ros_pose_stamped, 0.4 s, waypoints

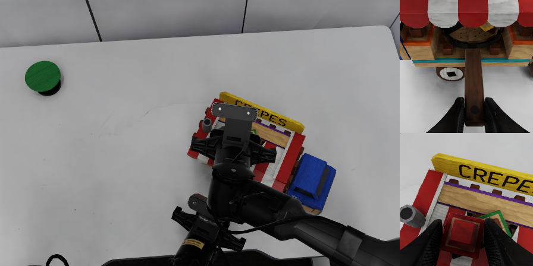R 334 -97 220, 69 -15 -71, -22 -98 -1, 36. L 226 -67 103, 72 -40 -57, -49 -87 1, 17. Camera 24 -13 940, 40 -2 -92, -6 -100 0
right_pose: {position: {x: 0.3337, y: -0.0967, z: 0.2202}, orientation: {x: 0.918, y: -0.104, z: 0.381, w: 0.037}}
right_gripper: {position: 0.0358}
left_pose: {position: {x: 0.2264, y: -0.0674, z: 0.1030}, orientation: {x: 0.857, y: -0.223, z: 0.448, w: 0.120}}
left_gripper: {position: 0.0169}

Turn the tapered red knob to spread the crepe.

right_pose: {position: {x: 0.3095, y: -0.1186, z: 0.2203}, orientation: {x: 0.919, y: -0.108, z: 0.376, w: 0.042}}
right_gripper: {position: 0.0000}
left_pose: {position: {x: 0.2268, y: -0.0664, z: 0.1028}, orientation: {x: 0.857, y: -0.222, z: 0.449, w: 0.118}}
left_gripper: {position: 0.0000}
